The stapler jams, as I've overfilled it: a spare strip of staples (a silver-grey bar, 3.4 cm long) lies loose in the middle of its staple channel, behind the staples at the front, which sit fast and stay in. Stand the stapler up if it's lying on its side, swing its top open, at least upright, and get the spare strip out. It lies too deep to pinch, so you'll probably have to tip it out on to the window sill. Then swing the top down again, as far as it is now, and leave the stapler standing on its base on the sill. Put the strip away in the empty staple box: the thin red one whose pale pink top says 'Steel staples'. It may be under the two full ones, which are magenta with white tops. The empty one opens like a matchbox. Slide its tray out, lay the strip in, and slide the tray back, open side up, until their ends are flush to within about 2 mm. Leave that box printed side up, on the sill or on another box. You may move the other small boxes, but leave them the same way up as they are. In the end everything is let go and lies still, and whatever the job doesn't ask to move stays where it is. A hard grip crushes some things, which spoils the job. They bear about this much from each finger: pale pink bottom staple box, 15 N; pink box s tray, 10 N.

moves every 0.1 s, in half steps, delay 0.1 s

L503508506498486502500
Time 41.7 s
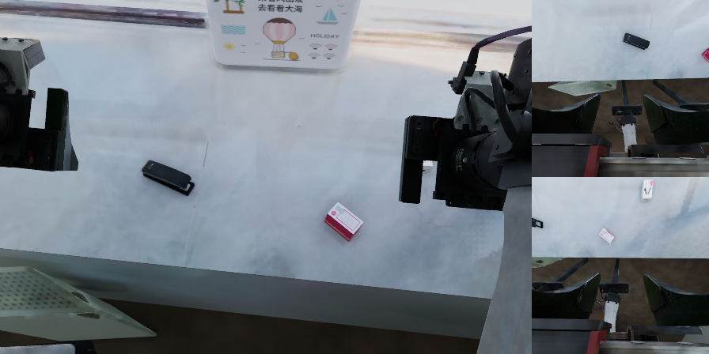C561 R557616313506587548599500486087 L419617328506589546599500488087

L507518511494472503500
L520542524488442505500
L529562535483416508500
L547586552485392509500
L556602563491378513500
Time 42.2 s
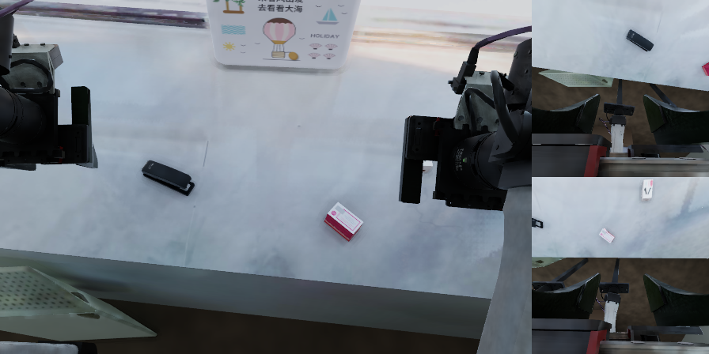C561 R557616313506587548599500486087 L425626331490593536599504516087

L565608570512378521490
L565606574531384529490
L565602568546392538484
L562598564556400543490
L566602564569412546491
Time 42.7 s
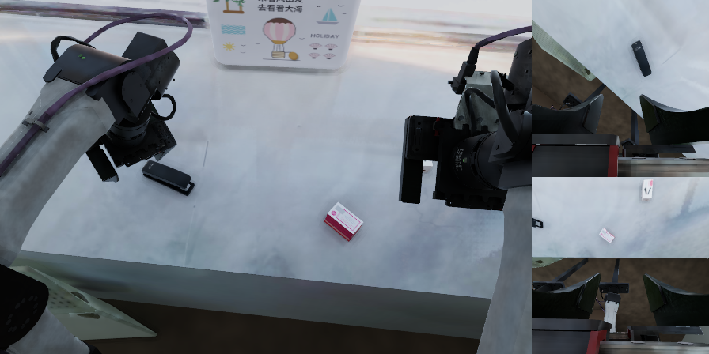C561 R557616313506587548599500486087 L443649341455585526570515569068

L569604566579426549500
L559588555575450551500
L548568544567470552500
L533542527544484538500
L523528514523492526500
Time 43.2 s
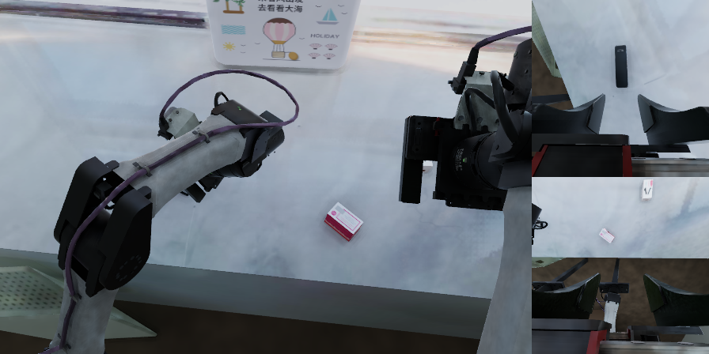C561 R557616313506587548599500486087 L460673349427558535545503589065

L504504504510496517500
L490488499504498516500
L483480492500500516500
L485480491498500516500
L485482491498502516500
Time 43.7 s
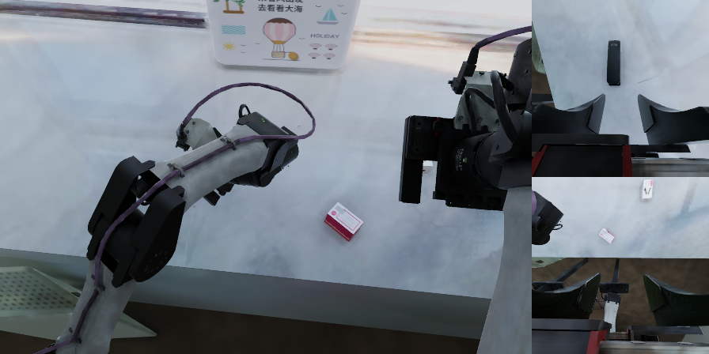C561 R557616313506587548599500486087 L462676351425555536542498591065

L487484491496502516500
L487490489493502515500
L489492489493502511500
L489494489495502509500
L493496493496500504500
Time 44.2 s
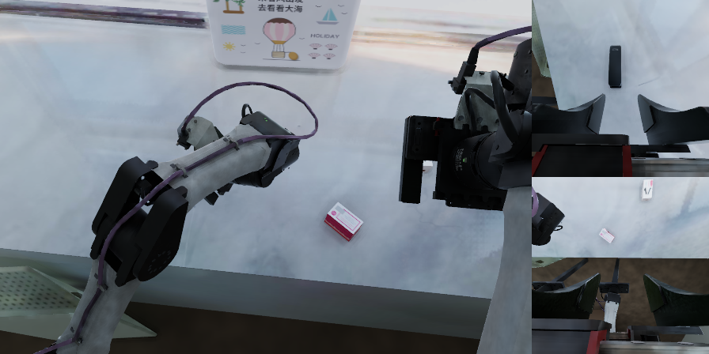C561 R557616313506587548599500486087 L460674350422551537543501590065

L495498494
hold
hold
hold
hold
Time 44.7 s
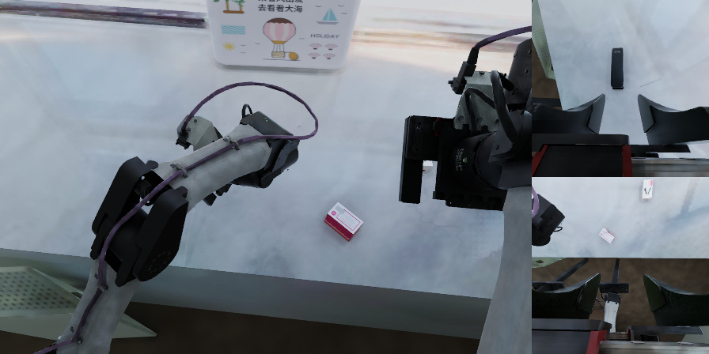C561 R557616313506587548599500486087 L460673350422550536543502590065

L494506505
L487510509502500498500
L470522519504500496495
L458530528507502493495
L449532539511502491491
L449524551515500489494
L459516552517502488491
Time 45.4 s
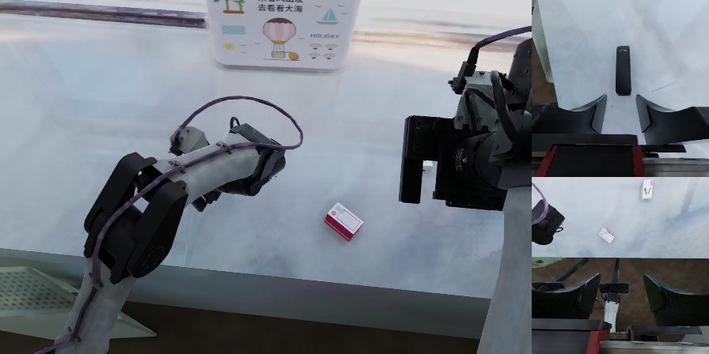C561 R557616313506587548599500486087 L451683349420550534543508590055

L467518549517502488494
L475508533511502493495
L480496520509500493500
L488484517510500495500
L491480515510500495500
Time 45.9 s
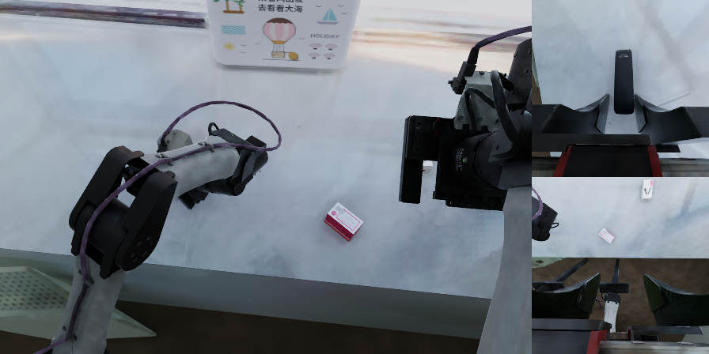C561 R557616313506587548599500486087 L446689351421550534543508590049

L494478519511498493500
L494478519511498493500
L494478519511498493500
L496478516510500495500
L497486510506500497500
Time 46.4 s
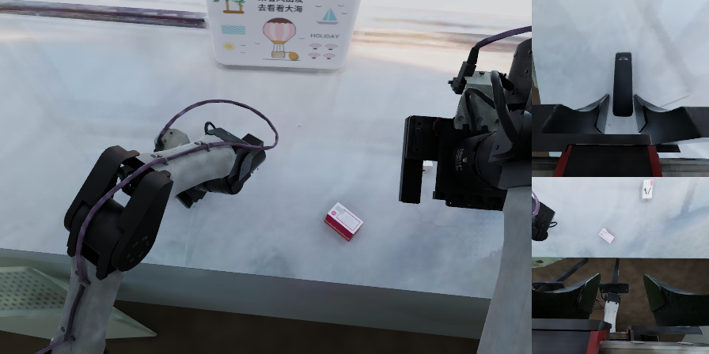C561 R557616313506587548599500486087 L445687353421551535543504590049

L500496504
hold
L500504498
hold
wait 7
L500502498500500500471
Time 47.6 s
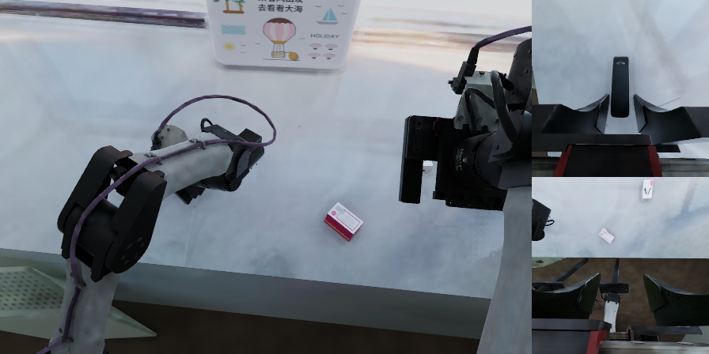C561 R557616313506587548599500486087 L445686354422551536543502590049

L500502498500500500471
L500502498500500500483
L500502500500500500489
L500502500500500500489
L500502500500500500489
L503492492493502495490
L506482483487502487490
L516452462473508470490
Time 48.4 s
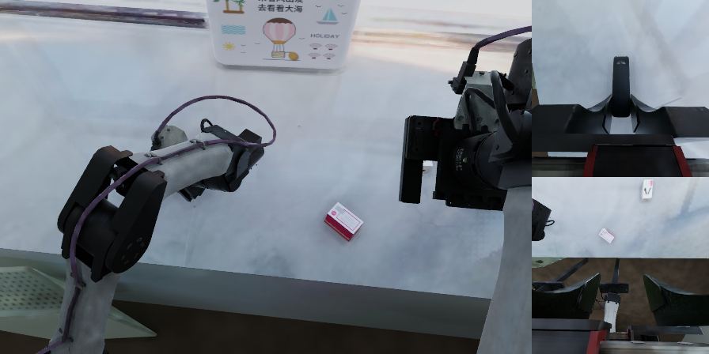C561 R557616313506587548599500486087 L445686353422551536543504590032

L527422443462510455490
L533386421450518440490
L535362406444526435490
L532366392441540433490
L531374387442552435490
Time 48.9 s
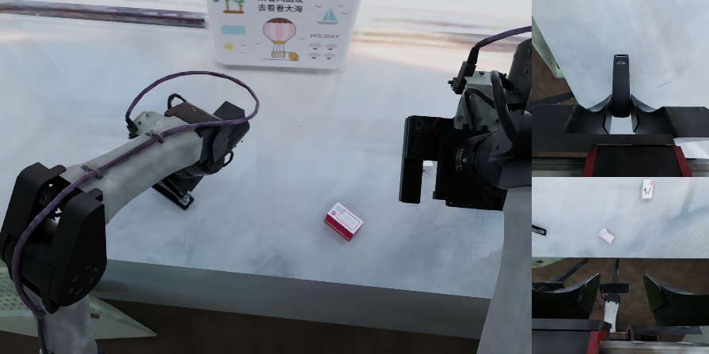C561 R557616313506587548599500486087 L449668342446580526554509584032

L526388377442562435490
L524396371442568435490
L517406386450562440490
L515414404459552446490
L514430440474536458490
